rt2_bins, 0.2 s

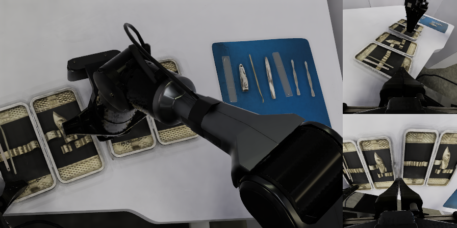R 256 -103 49, 0 2 -100, 29 -96 -2, 3. L 171 29 18, 49 -63 -60, -73 -68 11, 0. Camera 2 -13 851, 32 -23 -92, -6 -97 22

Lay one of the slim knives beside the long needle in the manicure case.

0 128 152 128 128 128 131 255 128 128 128 128 127 128 255
